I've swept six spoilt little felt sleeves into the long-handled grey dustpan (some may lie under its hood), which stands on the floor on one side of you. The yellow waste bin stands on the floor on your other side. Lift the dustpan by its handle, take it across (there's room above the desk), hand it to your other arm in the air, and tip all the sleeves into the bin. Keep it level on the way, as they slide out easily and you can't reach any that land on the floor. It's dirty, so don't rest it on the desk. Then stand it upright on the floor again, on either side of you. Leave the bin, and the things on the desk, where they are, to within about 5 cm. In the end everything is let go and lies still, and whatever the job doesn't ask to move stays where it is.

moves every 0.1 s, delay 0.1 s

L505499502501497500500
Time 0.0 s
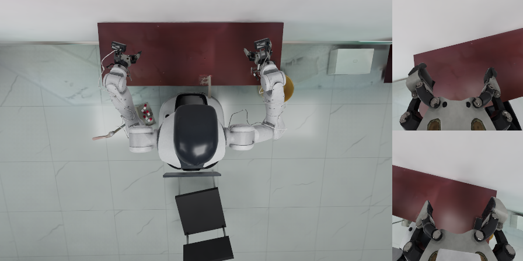C603 R586803300478559578596500527121e618803184 L414827300520557579597500476120e420822179

L510499503501494501500
L522498503503488502500
L528498502505482502500
L530501491508480502500
L524505481509479503500
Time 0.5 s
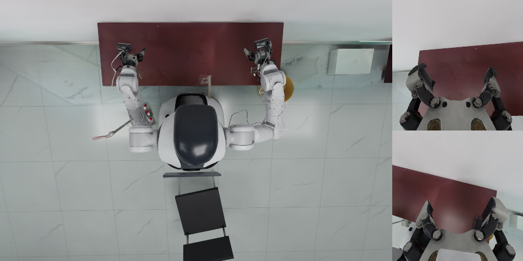C603 R586803300478559578596500527121e618803184 L421826299490549586599507508120e434822169

L511512464510480504500
L501516454511481505500
L487522443509482506500
L482524439509484506500
L474524436507486507500e506463446
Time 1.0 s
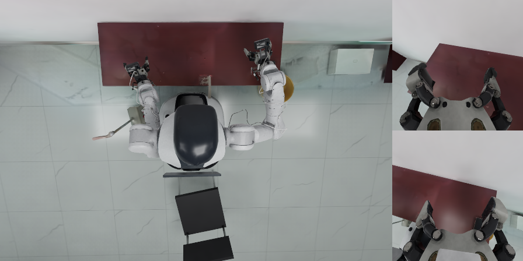C603 R586803300478559578596500527121e618803184 L415832275457526586590511542120e448812144

L472526436505487506500e499465456
L469524438505488507500
L467523438504488506500
L465523437503488505500
L464521438503488505500e500480484
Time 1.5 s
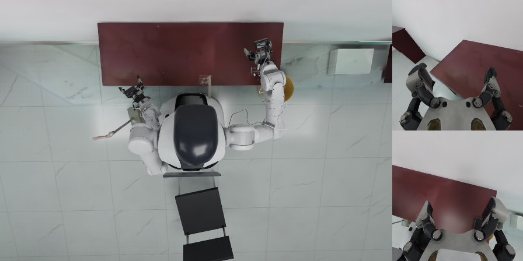C603 R586803300478559578596500527121e618803184 L400840249439512578579513560120e451799129

L464521438503487505460e497485488
L465520440502488505460
L464520440502487503467
L464519439502487503487
L464518439501486502500e498497497
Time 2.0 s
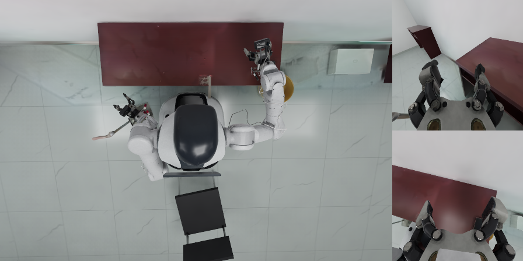C603 R586803300478559578596500527121e618803184 L381849219422503563563512577076e453794125

L464518439500485501500e494498497
L465516442500484500500
L465516441501483498500
L467514442501480497500
L468513442500479496500e498503502
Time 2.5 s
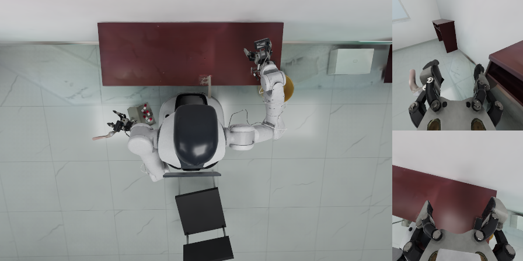C603 R586803300478559578596500527121e618803184 L362857189407504536536510593076e454794126

L472513447501477493500e496502501
L474510452502477492500
L479507459503477491500
L483506462504476490500
L487504470505478490500e497506504
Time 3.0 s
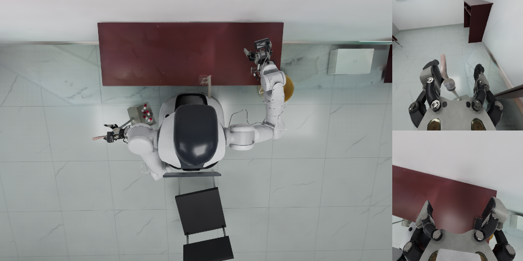C603 R586803300478559578596500527121e618803184 L350863165402520495496504600076e454796127

L490501477505480491500e494506503
L493499488504487495500
L495498495503492497500
L498500498502496498500
hold
